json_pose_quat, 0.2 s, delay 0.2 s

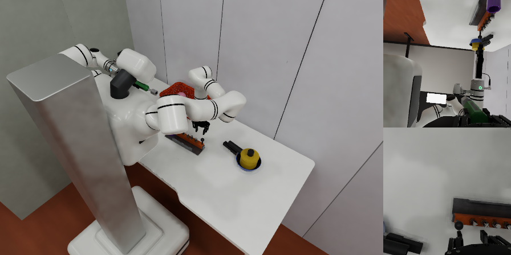R 307 -123 126, 0 0 -100, -17 98 0, 36. L 217 177 322, 2 -99 -11, 99 3 -10, 28. Camera -392 -618 1027, 55 43 -72, 62 -79 0
{"right": {"position": [0.307, -0.123, 0.126], "rotation": [0.002, 0.087, -0.996, 0.002], "gripper": 0.036}, "left": {"position": [0.217, 0.177, 0.322], "rotation": [0.450, 0.495, 0.559, -0.491], "gripper": 0.028}}

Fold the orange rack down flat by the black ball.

{"right": {"position": [0.308, -0.136, 0.129], "rotation": [0.002, 0.027, -1.000, 0.001]}, "left": {"gripper": 0.001}}
